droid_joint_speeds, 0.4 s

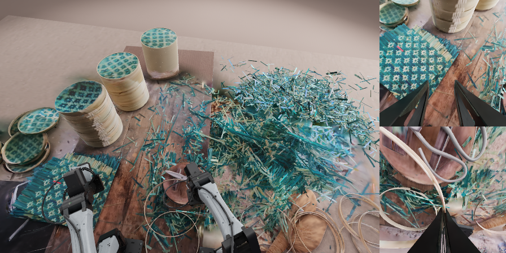R joints 31 85 65 -70 0 13, 213 -102 178, 0 0 -100, 32 -95 0, 3. L joints 32 52 50 -49 0 0, 218 367 256, 54 33 -78, 53 -85 1, 47. Camera -28 -87 1111, 56 6 -82, 11 -99 0

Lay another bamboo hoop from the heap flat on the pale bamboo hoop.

[0.43, -0.21, -0.26, 0.03, 0.01, -0.36, 1.00, 0.00, 0.00, 0.00, 0.00, 0.00, 0.00, 0.53]
